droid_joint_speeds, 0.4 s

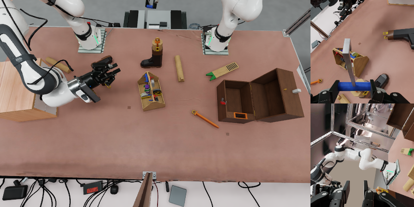R joints -30 34 46 -109 64 90 -59, 459 -165 362, -47 88 9, 24 22 -94, 29. L joints -52 -16 -38 -124 35 118 -55, 114 -3 420, 65 -18 -74, -63 -67 -39, 58. Camera 836 32 936, -32 -1 -95, -2 100 0

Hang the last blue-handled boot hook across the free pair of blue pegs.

[0.04, -0.03, 0.08, -0.04, 0.13, 0.02, 0.22, 0.67, 0.03, -0.03, 0.18, -0.03, 0.22, 0.29, 0.70, 0.81]
